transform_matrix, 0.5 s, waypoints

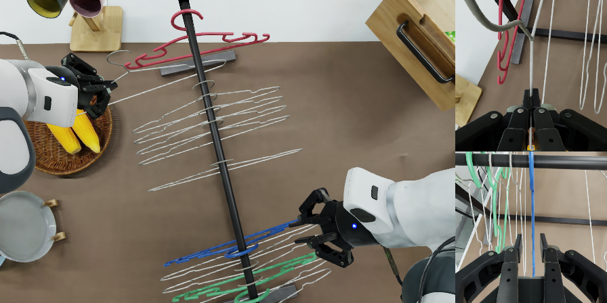R 402 -133 293, -20 54 -82, 96 29 -4, 29. L 710 251 286, 38 -33 -86, -88 -41 -23, 3. Camera 467 2 874, 16 0 -99, -2 -100 0
right matrix: -0.213 0.956 -0.202 0.402 0.791 0.290 0.539 -0.133 0.573 -0.045 -0.818 0.293; gripper: 0.029
left matrix: 0.281 -0.881 0.381 0.710 -0.850 -0.413 -0.328 0.251 0.446 -0.232 -0.865 0.286; gripper: 0.003

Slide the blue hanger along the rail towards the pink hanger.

right matrix: -0.235 0.956 -0.176 0.393 0.772 0.294 0.564 -0.095 0.591 -0.003 -0.807 0.250; gripper: 0.028
left matrix: 0.220 -0.913 0.344 0.782 -0.867 -0.345 -0.360 0.159 0.447 -0.219 -0.867 0.250; gripper: 0.000
